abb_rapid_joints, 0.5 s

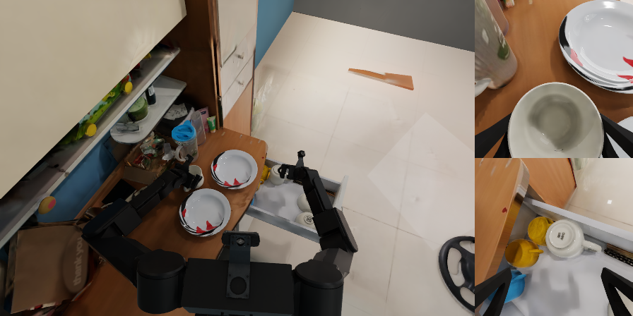R joints -39 25 33 -62 -60 -4 49, 611 -206 18, 55 39 -73, 16 -92 -37, 99. L joints 43 -50 -58 91 62 4 -38, 526 241 82, 61 -37 -70, -51 -86 1, 82. Camera -141 -5 1199, 57 4 -82, 7 -100 0
T_ROB_R: MoveAbsJ [-38.9,24.5,33.3,-62.4,-59.9,-4.2,49.4], vmax, fine, tool0;
T_ROB_R: g_MoveTo 99.5;
T_ROB_L: MoveAbsJ [43.3,-49.7,-58.5,90.7,62.3,3.6,-38.1], vmax, fine, tool0;
T_ROB_L: g_MoveTo 81.8;

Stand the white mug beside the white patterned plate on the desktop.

T_ROB_R: MoveAbsJ [-40.4,18.8,41.7,-58.2,-42.5,-11.0,43.8], vmax, fine, tool0;
T_ROB_R: g_MoveTo 100.0;
T_ROB_L: MoveAbsJ [43.2,-49.8,-58.5,90.0,62.3,4.0,-38.3], vmax, fine, tool0;
T_ROB_L: g_MoveTo 100.0;
